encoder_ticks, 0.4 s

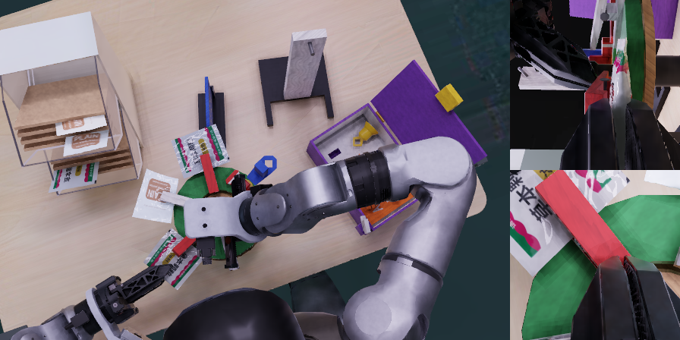R joints -77 -60 70 -39 91 44 -14, 198 12 128, 18 63 -75, 97 -26 1, 0. L joints 0 56 -10 -1 80 -64 46, 160 83 111, 20 -98 0, -1 0 -100, 3. Camera 93 -26 968, 19 -7 -98, -34 -94 0
1171,1366,2845,1599,3079,2552,1893,0,2052,2683,1930,2040,2958,1325,2567,3

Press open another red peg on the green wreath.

1147,1243,2806,1558,2986,2572,2147,0,2050,2683,1927,2044,2963,1326,2571,20
